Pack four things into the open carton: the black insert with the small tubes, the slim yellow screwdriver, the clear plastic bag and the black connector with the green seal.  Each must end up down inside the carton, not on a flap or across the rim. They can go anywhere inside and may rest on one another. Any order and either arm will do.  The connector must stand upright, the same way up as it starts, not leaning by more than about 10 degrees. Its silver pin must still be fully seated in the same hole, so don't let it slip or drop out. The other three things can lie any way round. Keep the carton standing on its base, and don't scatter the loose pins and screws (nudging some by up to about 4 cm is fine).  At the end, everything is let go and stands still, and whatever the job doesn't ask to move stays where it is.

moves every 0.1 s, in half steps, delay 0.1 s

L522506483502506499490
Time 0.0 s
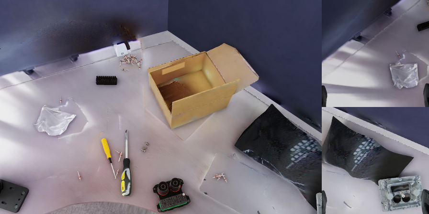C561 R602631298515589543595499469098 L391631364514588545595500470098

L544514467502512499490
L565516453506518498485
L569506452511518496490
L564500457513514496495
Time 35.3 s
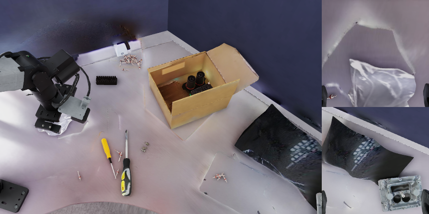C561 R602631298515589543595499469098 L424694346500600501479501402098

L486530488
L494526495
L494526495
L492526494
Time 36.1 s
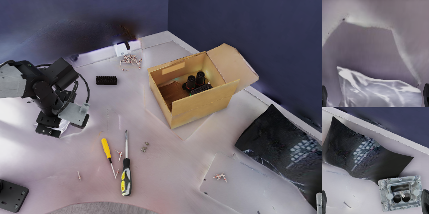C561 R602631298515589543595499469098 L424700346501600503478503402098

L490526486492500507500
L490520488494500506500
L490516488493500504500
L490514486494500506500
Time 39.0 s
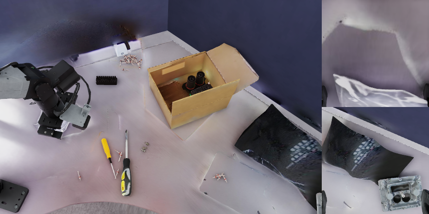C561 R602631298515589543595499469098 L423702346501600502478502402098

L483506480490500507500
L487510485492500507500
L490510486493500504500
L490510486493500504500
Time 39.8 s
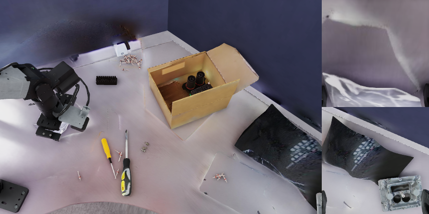C561 R602631298515589543595499469098 L422703344499600500478500402098

L493506490495500504500
L493506490495500504500
L493504490495500504495
L493504490495500504495
L493504490495500504494
L493504490495500504494
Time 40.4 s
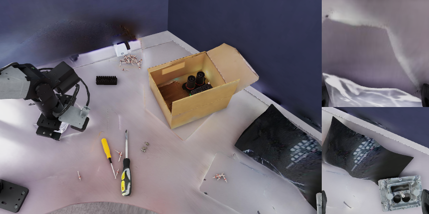C561 R602631298515589543595499469098 L422703344499600500478500402092

L493486490495500504494
L493468492495500504494
L500436492494500502494
L508406498497500497494
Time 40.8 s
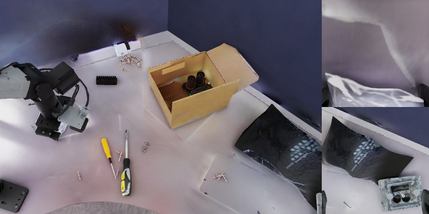C561 R602631298515589543595499469098 L421701343496600497478496403086

L551388509500494479494
L586388507496490466494
L601410502492488461495
L601430496489488459507
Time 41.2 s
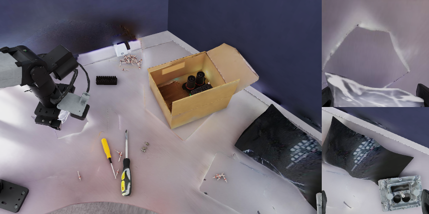C561 R602631298515589543595499469098 L430686347508600499482500402083

L598448493488488462500
L571466493489490472500
L577466499493490471500
L589460504496490466500
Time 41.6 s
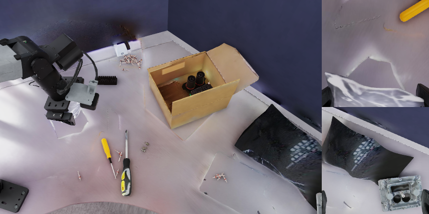C561 R602631298515589543595499469098 L439681346521598494487497401083

L606452511498490459500
L615448515498488454500
L618448516498486454500
L618448516500488454500
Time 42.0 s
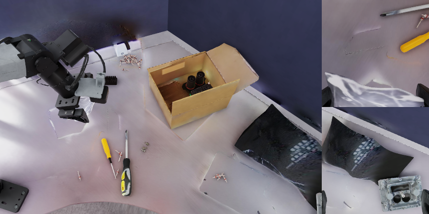C561 R602631298515589543595499469098 L451677347535593495492497400083

L620444517502488451500
L621442519502488451500
L622440521504488451500
L620438522504488451500
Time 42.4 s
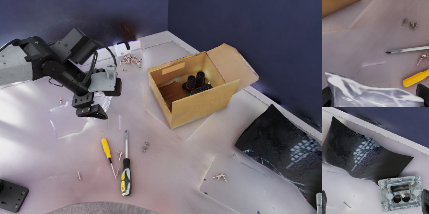C561 R602631298515589543595499469098 L465674348551586497499497400083

L613438520504490453500
L602440519505490456500
L591442518507492460500
L572448515506496467500
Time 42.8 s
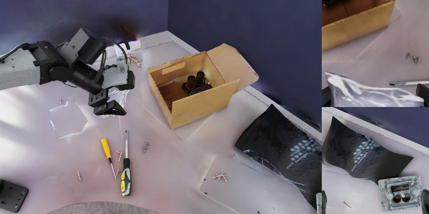C561 R602631298515589543595499469098 L476671350562578501505497400083

L565450513506498471500
L558454511504498474500
L557456509505500475500
L557454508507500475500
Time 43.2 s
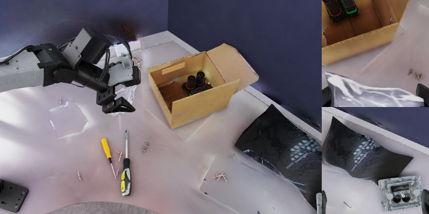C561 R602631298515589543595499469098 L481669351567574503507497400083

L554454506507500477500
L552454507507500477500
L550454507507500477500
L547456509508500479500
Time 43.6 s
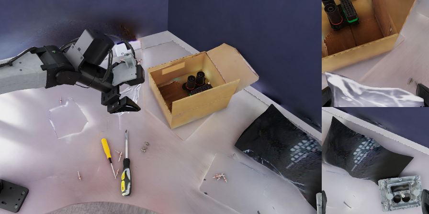C561 R602631298515589543595499469098 L484668351570571504509497400083

L542458508509502481500
L538460507507502483500
L533462506507502483500
L531462507507502483500
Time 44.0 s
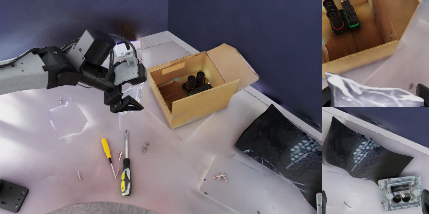C561 R602631298515589543595499469098 L485668351571570504509497400083

L531462505508502485500
L530464503508504485500
L528464504506504486500
L528464504506504486500
L528464504506504486500
L528464504506504486500
L528464504506504486500
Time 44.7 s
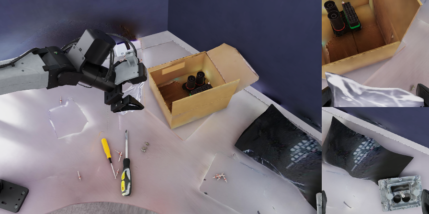C561 R602631298515589543595499469098 L486667352572569505509497400083

L526468502507502487500
L519476500505502490500
L510490499
L506494500
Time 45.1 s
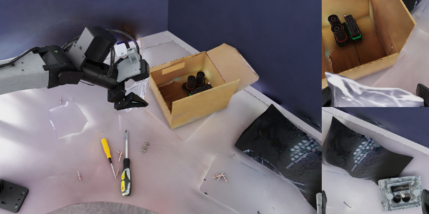C561 R602631298515589543595499469098 L489664352575565505508499400083

L504496501
L502498499
L502498499
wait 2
L523492514500492500500
L546488528503484501500
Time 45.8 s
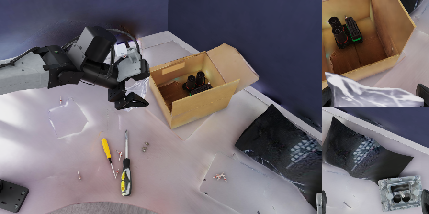C561 R602631298515589543595499469098 L490663352576565506508499400083

L566484543503474501500
L568490550502468506500
L543498543500470506500
L535504546500470508500
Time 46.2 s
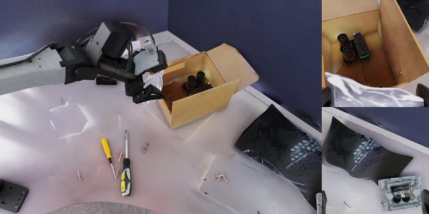C561 R602631298515589543595499469098 L503659358577563514517500402083

L535510546499468511500
L547512550500468513500
L550518547498468513500
L541534544496470516500
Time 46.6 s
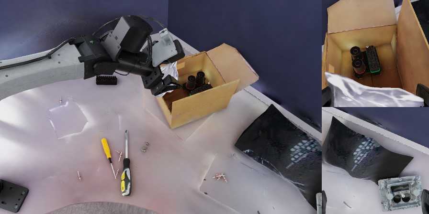C561 R602631298515589543595499469098 L512658364574563523529501404083

L534544544497470518500
L524564538496472520500
L516578533494474523500
L501590523493478525500
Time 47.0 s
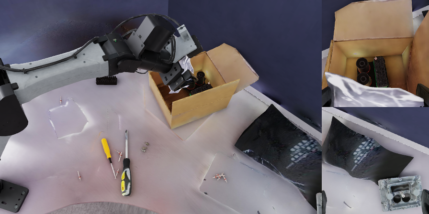C561 R602631298515589543595499469098 L521664370568567530539501408083

L493594517493480525500
L485590513493484525500
L484580509494486523500
L484562509497490518500
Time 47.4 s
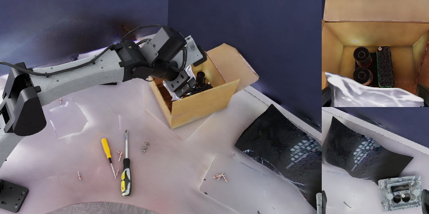C561 R602631298515589543595499469098 L521677371560574530544501410083

L483552505499492517500
L485544505498492515500
L485544505498492515500
L485544505498494515500
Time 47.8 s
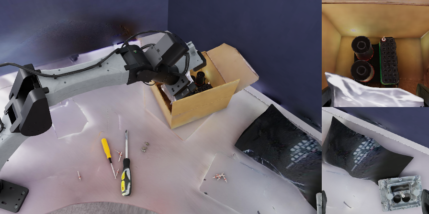C561 R602631298515589543595499469098 L521682371556577530546501411083

L484540503500494513500
L487534504499494511500
L487534504501494510500
L487538504501496510500
